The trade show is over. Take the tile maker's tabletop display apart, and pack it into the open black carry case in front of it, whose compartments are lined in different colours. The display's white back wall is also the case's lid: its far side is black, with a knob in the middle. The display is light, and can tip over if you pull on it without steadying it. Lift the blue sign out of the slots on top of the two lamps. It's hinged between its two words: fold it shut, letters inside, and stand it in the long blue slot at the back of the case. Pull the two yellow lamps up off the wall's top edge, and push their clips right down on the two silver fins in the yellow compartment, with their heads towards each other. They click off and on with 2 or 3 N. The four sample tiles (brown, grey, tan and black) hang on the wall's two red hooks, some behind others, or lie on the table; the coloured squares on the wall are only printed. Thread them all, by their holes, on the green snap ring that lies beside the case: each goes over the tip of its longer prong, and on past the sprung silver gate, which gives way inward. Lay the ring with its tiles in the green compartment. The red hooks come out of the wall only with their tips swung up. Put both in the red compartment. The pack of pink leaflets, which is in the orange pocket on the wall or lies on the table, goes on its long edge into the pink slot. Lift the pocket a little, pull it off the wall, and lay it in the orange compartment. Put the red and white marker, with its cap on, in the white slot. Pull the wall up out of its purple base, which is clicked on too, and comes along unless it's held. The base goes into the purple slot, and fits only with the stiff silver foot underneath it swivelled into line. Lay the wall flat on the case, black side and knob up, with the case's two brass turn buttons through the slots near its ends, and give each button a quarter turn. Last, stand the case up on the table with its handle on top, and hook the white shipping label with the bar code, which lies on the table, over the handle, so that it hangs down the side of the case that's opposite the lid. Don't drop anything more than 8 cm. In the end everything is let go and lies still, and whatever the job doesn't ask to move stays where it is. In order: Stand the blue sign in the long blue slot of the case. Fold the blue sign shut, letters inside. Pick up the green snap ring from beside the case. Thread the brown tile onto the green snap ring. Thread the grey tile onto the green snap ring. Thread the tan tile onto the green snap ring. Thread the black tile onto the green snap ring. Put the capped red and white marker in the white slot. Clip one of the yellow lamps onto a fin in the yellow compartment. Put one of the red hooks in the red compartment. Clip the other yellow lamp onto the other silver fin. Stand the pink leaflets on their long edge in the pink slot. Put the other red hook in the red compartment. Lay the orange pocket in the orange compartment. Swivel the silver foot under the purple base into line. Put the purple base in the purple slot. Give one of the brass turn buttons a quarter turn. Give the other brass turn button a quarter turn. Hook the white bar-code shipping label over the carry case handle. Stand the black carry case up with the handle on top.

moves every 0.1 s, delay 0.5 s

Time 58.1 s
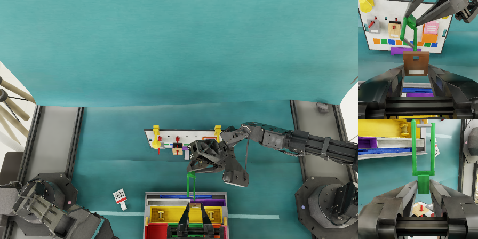C565 R505710305436571469425434504015 L508717284504519598600491498030

L500496506
L500496504
L500496502
L500496500
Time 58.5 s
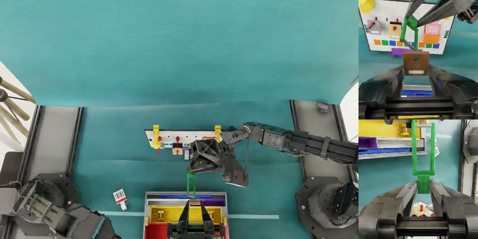C565 R505710305436571469425434504015 L508718286502519598600492500030

L500496500
L500496500
L500496500
L500497500
